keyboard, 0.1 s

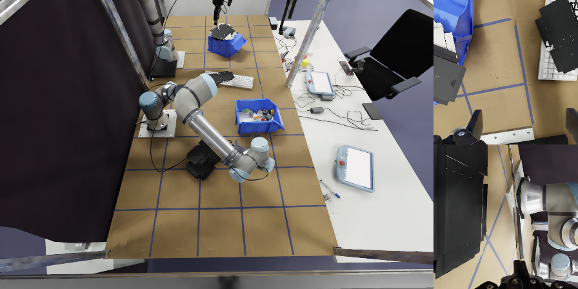R 13 885 502, -76 32 57, -25 -95 20, 1. L -8 649 1391, -9 100 3, -16 2 -99, 87. Camera 1018, -1 87 49, 100 1 0

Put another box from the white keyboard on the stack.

R> s1 x1
